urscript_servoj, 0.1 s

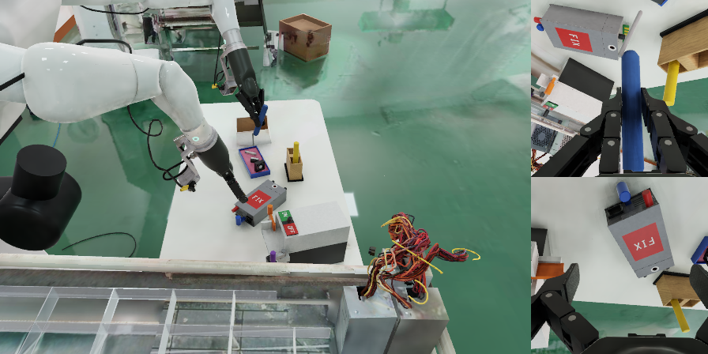R joints 120 -73 -112 79 -91 -47 -53, 490 0 159, 25 32 -91, -49 86 17, 99. L joints -102 49 70 -24 59 78 157, 529 276 202, 34 -54 -77, 61 75 -26, 18. Camera 623 -801 876, -5 77 -64, 100 6 -1
servoj([2.0904, -1.2720, -1.9499, 1.3856, -1.5816, -0.8197, -0.9207]) # right
rq_move(1) # right
servoj([-1.7846, 0.8498, 1.2295, -0.4119, 1.0367, 1.3610, 2.7322]) # left
rq_move(209) # left

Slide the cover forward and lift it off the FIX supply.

servoj([2.0378, -1.3095, -1.9504, 1.3500, -1.6298, -0.7743, -0.9958]) # right
rq_move(255) # left
